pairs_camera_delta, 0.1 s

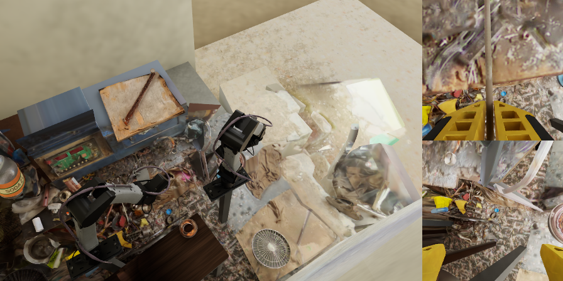R 57 44 1362, -69 26 68, 60 -32 73, 94. L -303 203 1319, -29 -13 95, 92 -31 24, 7. Camera 1256, 0 -51 -86

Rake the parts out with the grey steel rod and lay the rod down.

R: position x=+0 y=+0 z=+0 grip=-1 | L: position x=+26 y=+13 z=+5 rotation rx=-0.4 ry=+0.2 rz=-0.1 grip=-7
